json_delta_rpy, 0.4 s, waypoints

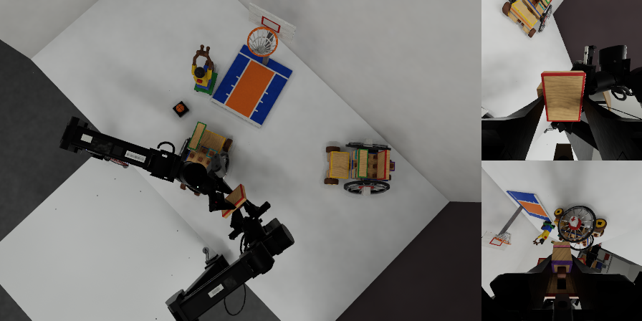R 228 -190 219, 27 82 -51, -90 3 -44, 31. L 216 -169 248, 23 -85 -48, -38 -53 75, 63. Camera 244 -179 1233, 8 7 -99, 71 -70 0

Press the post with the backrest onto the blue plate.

{"right": {"position": {"x": 1.6, "y": -1.8, "z": -2.3}, "rotation": {"roll": -1.1, "pitch": 0.2, "yaw": -0.6}, "grip": 0.00}, "left": {"position": {"x": 1.3, "y": 1.5, "z": -0.5}, "rotation": {"roll": 0.0, "pitch": 0.0, "yaw": 0.1}, "grip": 0.87}}
